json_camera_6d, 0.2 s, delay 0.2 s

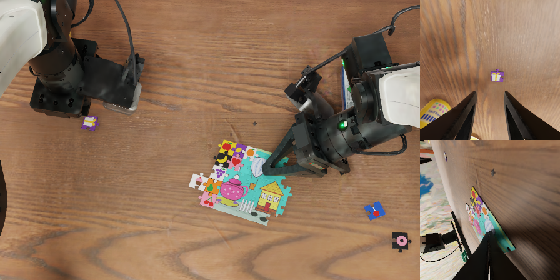R 85 35 894, -78 38 50, 61 25 76, 0. L -179 -53 904, 5 34 94, -17 93 -33, 37. Camera 850, -5 -40 -92
{"right": {"position": [0.085, 0.035, 0.894], "rotation": [-0.163, -0.892, 0.422, 0.605, 0.247, 0.756], "gripper": 0.000}, "left": {"position": [-0.179, -0.053, 0.904], "rotation": [0.984, 0.140, -0.108, -0.168, 0.930, -0.327], "gripper": 0.037}}

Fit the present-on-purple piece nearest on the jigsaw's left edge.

{"right": {"position": [0.098, 0.053, 0.914], "rotation": [-0.148, -0.873, 0.465, 0.685, 0.249, 0.684], "gripper": 0.000}, "left": {"position": [-0.178, -0.047, 0.918], "rotation": [0.984, 0.142, -0.111, -0.173, 0.919, -0.353], "gripper": 0.037}}
